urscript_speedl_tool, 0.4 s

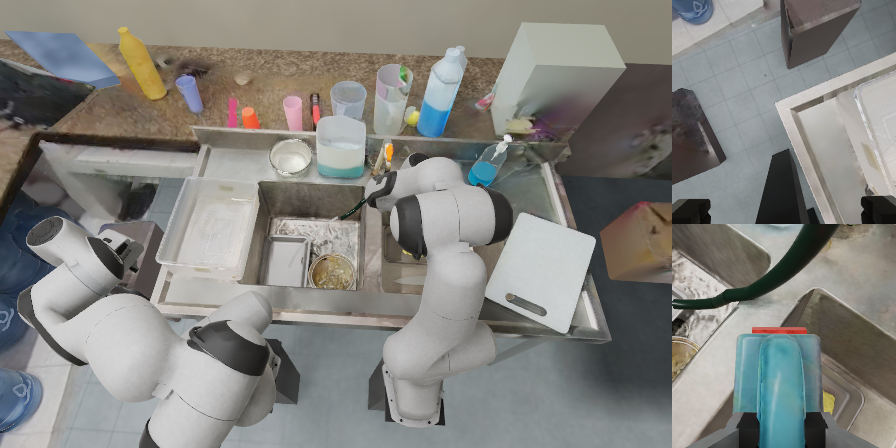R 222 1075 715, -6 98 18, 85 -5 53, 20. L -554 882 332, 0 100 0, 43 0 90, 78. Camera 1195, 0 87 50, 100 0 0

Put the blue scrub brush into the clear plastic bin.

speedl(in_tool([0.025, -0.119, -0.019, 0.02, 0.00, -0.10]), a=5) # right
rq_move(204) # right
speedl(in_tool([0.000, 0.000, 0.000, 0.00, 0.00, 0.00]), a=5) # left
rq_move(0) # left
